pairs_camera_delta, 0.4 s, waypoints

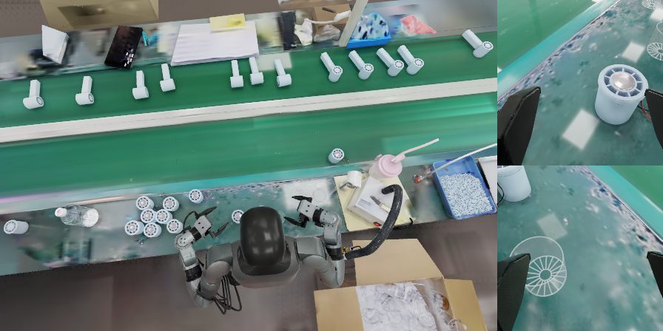R 168 169 1015, -78 -17 60, 42 -86 30, 82. L -110 200 998, 75 -45 49, 62 74 -26, 73. Camera 1111, 0 -30 -95

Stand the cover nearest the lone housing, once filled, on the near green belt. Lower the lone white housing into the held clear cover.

R: position x=-13 y=+24 z=+1 rotation rx=+1.2 ry=-1.9 rz=-3.5 | L: position x=+15 y=+9 z=+3 rotation rx=+0.1 ry=+0.9 rz=+4.2 grip=-1
